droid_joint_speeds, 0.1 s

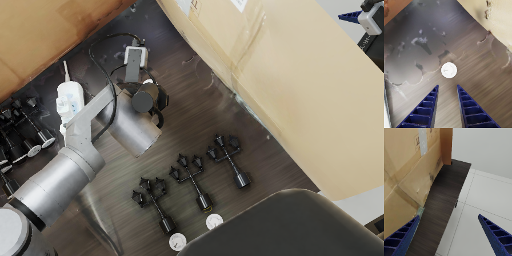R joints 66 -87 -38 -119 20 -14 5, 349 -407 234, 76 33 -56, 41 -91 1, 103. L joints -75 24 -77 -72 50 52 46, 486 -53 69, 43 -28 -86, -55 -83 0, 34. Camera 158 9 1013, 20 -12 -97, -49 -87 0

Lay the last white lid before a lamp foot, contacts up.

[0.00, 0.00, 0.00, 0.00, 0.00, 0.00, 0.00, 0.00, 0.00, 0.00, 0.00, 0.02, 0.00, 0.00, 0.01, 0.69]
